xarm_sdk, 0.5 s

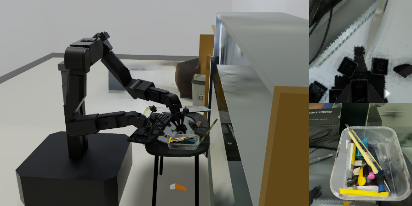R 448 -224 88, 94 0 -35, 0 -100 0, 99. L 536 -55 24, 31 -31 -90, -70 -71 0, 15. Camera 562 -1767 802, -10 93 -34, 99 10 0
right.set_servo_cartesian([448.2, -224.2, 87.6, -179.4, -69.5, -0.4])
right.set_gripper_position(842)
left.set_servo_cartesian([536.4, -54.6, 23.6, 179.9, -26.0, -44.4])
left.set_gripper_position(126)

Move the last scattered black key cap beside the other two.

right.set_servo_cartesian([447.2, -224.2, 85.7, -179.4, -69.5, -0.4])
right.set_gripper_position(841)
left.set_servo_cartesian([531.2, -61.0, 18.8, 179.8, -25.6, -45.0])
left.set_gripper_position(0)
